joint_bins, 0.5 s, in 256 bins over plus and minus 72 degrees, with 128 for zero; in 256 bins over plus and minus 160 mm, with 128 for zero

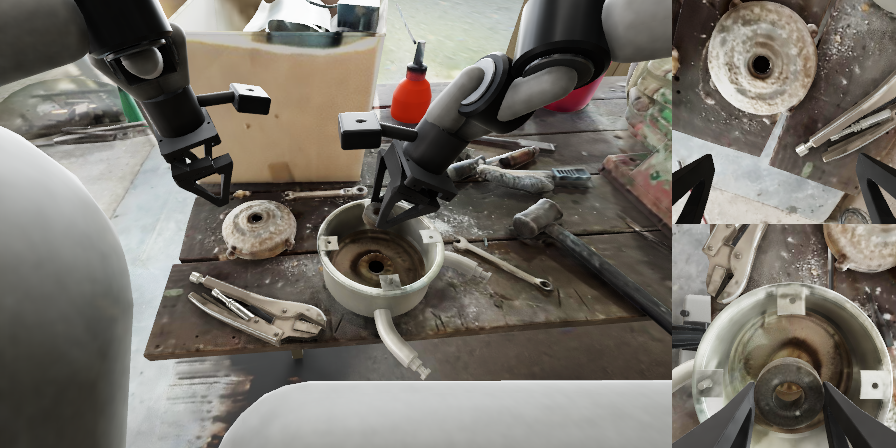R joints -109 45 -99 -112 61 22 -42, 382 -1 149, -4 45 -89, 100 8 0, 41. L joints -57 76 -41 -134 16 72 -71, 433 234 160, 6 -13 -99, -88 -47 1, 89. Torso joints 704. Base. Camera 63 61 452, 70 0 -72, 0 -100 0

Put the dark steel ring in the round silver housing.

139 117 128 132 126 127 139 0 128 128 128 128 128 128 128 253 128 128 128 128
